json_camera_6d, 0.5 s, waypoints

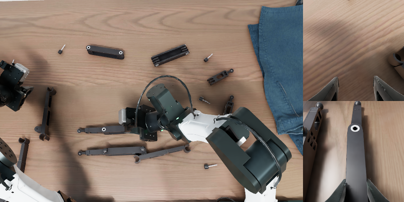R -74 85 905, -80 24 56, -5 -94 34, 19. L -402 -46 928, 29 -31 91, 84 53 -8, 38. Camera 907, -2 -34 -94
{"right": {"position": [-0.074, 0.085, 0.905], "rotation": [-0.604, -0.240, -0.760, -0.048, -0.941, 0.335], "gripper": 0.019}, "left": {"position": [-0.402, -0.046, 0.928], "rotation": [0.458, -0.786, -0.415, 0.841, 0.534, -0.084], "gripper": 0.038}}

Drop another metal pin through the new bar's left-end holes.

{"right": {"position": [-0.073, 0.084, 0.906], "rotation": [-0.609, -0.240, -0.756, -0.042, -0.942, 0.333], "gripper": 0.011}, "left": {"position": [-0.484, -0.093, 0.965], "rotation": [0.122, -0.823, -0.555, 0.974, 0.206, -0.091], "gripper": 0.038}}
